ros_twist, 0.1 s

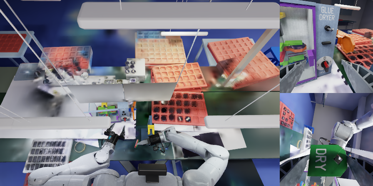R 240 60 217, -29 96 6, -15 -10 98, 67. L 362 191 229, 92 -27 -28, -26 -96 6, 69. Camera 30 56 1284, 49 0 -87, 1 -100 1

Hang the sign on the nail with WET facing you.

right_twist: {linear: {x: 0.000, y: 0.000, z: 0.000}, angular: {x: 0.00, y: 0.00, z: 0.00}}
right_gripper: {position: 0.025}
left_twist: {linear: {x: -0.079, y: -0.042, z: 0.006}, angular: {x: 0.01, y: -0.15, z: -1.25}}
left_gripper: {position: 0.070}
